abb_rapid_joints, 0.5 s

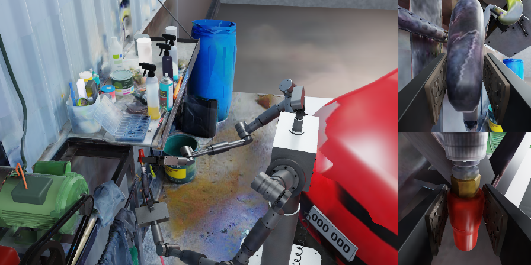R joints 149 -108 -104 -43 3 -28 -128, 720 145 -134, 60 68 42, -79 41 46, 27. L joints 66 88 -64 -55 1 -54 -35, 678 222 -270, 53 -78 35, -83 -56 1, 29. Torso joints 208. Base. Camera 33 1522 1062, 23 -79 -56, -96 -28 0
T_ROB_R: MoveAbsJ [148.6,-108.5,-104.1,-43.2,2.7,-28.2,-127.5], vmax, fine, tool0;
T_ROB_R: g_MoveTo 27.4;
T_ROB_L: MoveAbsJ [65.6,87.9,-63.7,-55.2,0.6,-54.1,-34.5], vmax, fine, tool0;
T_ROB_L: g_MoveTo 29.1;
Set_torso [208.0];
Set_base [0.0,0.0,0.0];

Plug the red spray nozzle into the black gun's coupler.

T_ROB_R: MoveAbsJ [148.2,-107.6,-105.4,-44.7,2.3,-26.1,-126.0], vmax, fine, tool0;
T_ROB_R: g_MoveTo 44.1;
T_ROB_L: MoveAbsJ [65.6,87.9,-63.7,-55.3,0.6,-53.9,-34.6], vmax, fine, tool0;
T_ROB_L: g_MoveTo 0.0;
